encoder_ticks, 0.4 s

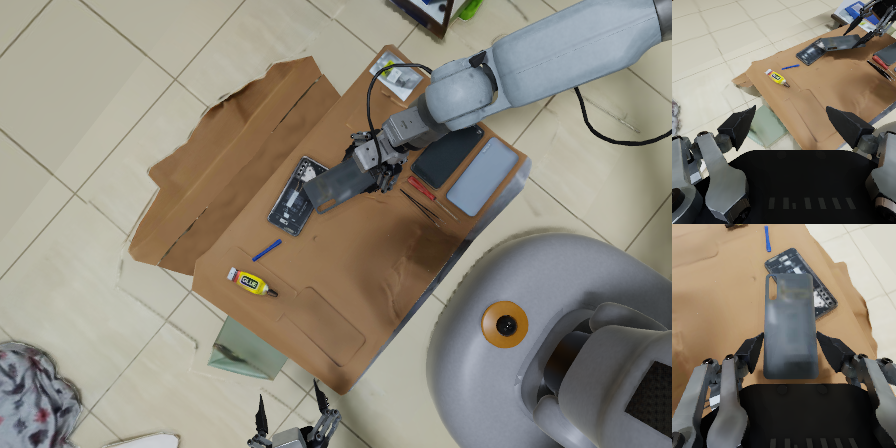R joints 26 46 -89 89 72 -20 -13, 530 -80 49, 27 51 -82, 89 -46 0, 72. L joints 111 -18 -62 -117 -56 25 22, 417 306 162, 57 -45 -68, -61 -79 0, 92. Camera 476 66 966, 3 -5 -100, -83 -55 0
2342,2574,1038,3060,2864,1819,1900,72,3313,1848,1338,717,1414,2337,2293,92

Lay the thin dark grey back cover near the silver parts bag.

2357,2570,1008,2958,2793,1894,1750,59,3313,1848,1338,717,1414,2337,2293,92
